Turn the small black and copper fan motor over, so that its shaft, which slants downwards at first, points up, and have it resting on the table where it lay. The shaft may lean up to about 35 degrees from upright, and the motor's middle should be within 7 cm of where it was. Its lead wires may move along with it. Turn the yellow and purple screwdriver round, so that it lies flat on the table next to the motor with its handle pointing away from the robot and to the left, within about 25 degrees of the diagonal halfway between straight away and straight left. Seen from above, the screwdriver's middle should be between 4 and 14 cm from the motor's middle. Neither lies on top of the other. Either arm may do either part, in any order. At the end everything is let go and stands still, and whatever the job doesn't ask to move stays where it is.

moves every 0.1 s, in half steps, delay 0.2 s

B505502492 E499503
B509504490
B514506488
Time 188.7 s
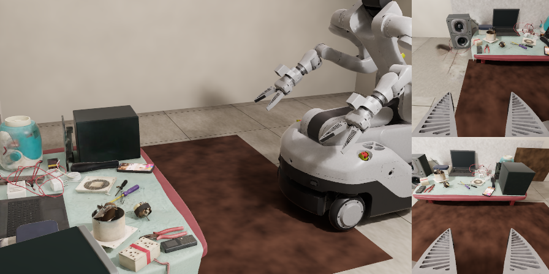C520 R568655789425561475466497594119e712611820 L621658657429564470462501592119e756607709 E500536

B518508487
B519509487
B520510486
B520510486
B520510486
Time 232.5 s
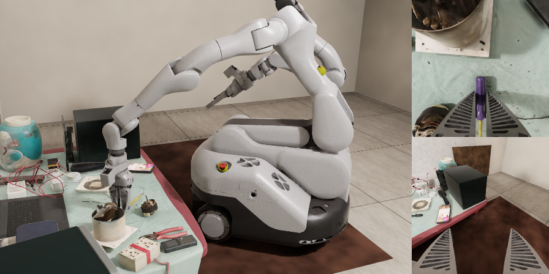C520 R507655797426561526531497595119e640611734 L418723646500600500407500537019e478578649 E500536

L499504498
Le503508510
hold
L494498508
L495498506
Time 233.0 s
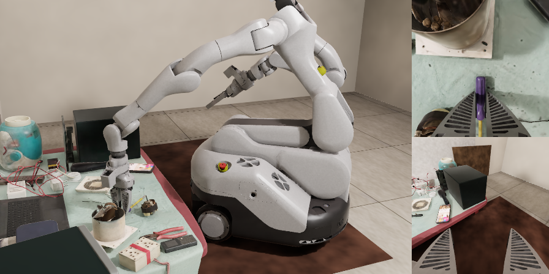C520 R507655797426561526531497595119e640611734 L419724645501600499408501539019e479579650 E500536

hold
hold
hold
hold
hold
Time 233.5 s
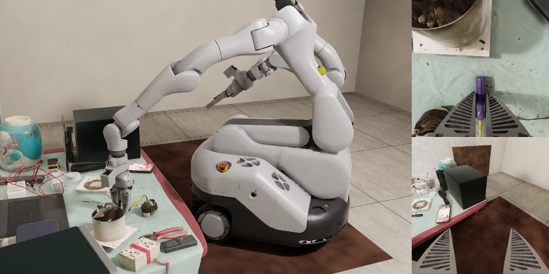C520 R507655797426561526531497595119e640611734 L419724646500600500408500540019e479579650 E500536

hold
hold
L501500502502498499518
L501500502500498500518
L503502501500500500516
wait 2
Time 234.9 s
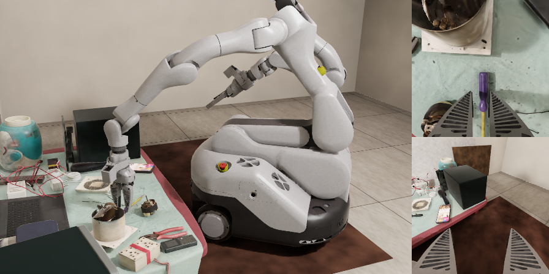C520 R507655797426561526531497595119e640611734 L420716646501600500408501539035e476567645 E500536

L485386500
L489430499
L489472499
L498496494
L500498494
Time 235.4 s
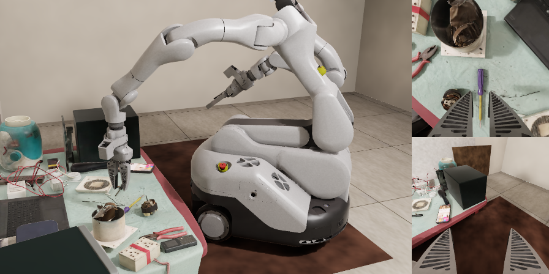C520 R507655797426561526531497595119e640611734 L418697647500600501408500539035e475548637 E500536

L500498494
L500498494
L501500496
hold
hold
hold
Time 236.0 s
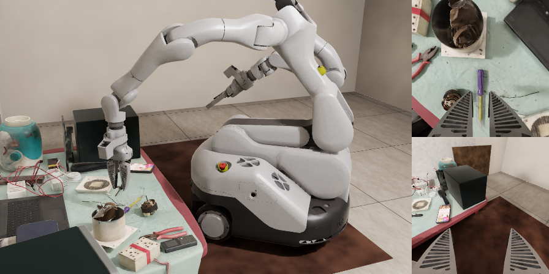C520 R507655797426561526531497595119e640611734 L418696646500600500408500539035e475547637 E500536

hold
hold
hold
hold
hold
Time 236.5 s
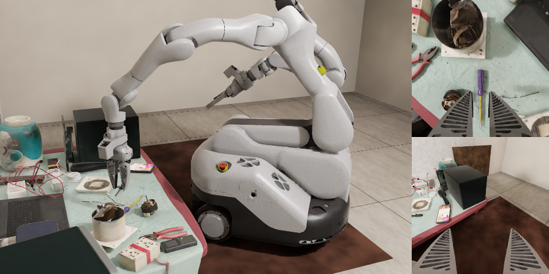C520 R507655797426561526531497595119e640611734 L418696646500600500408500539035e475547637 E500536

hold
hold
hold
hold
hold
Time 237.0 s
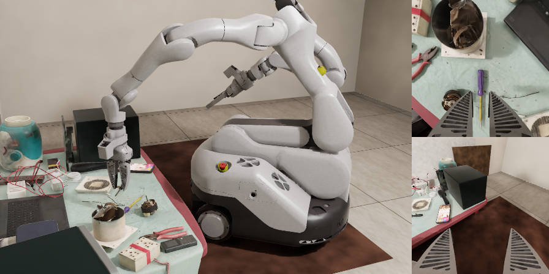C520 R507655797426561526531497595119e640611734 L418696646500600500408500539035e475547637 E500536

done
